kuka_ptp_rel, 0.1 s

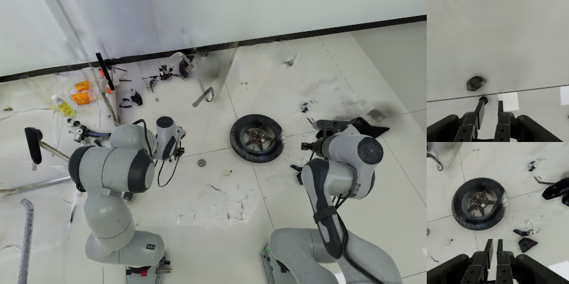R joints -3 -64 -10 -161 -4 126 -5, 353 -370 396, 49 1 -87, -4 -100 -3, 10. L joints -5 15 -6 -141 5 155 -21, 473 216 37, 0 1 -100, 9 -100 -1, 24. Camera -99 34 1256, 48 -3 -88, -1 -100 2

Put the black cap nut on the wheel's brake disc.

R: GRIP(10.1)
L: PTP_REL {A1 0.20, A2 0.14, A3 0.18, A4 -0.05, A5 -0.55, A6 0.31, A7 -0.97}
L: GRIP(24.2)
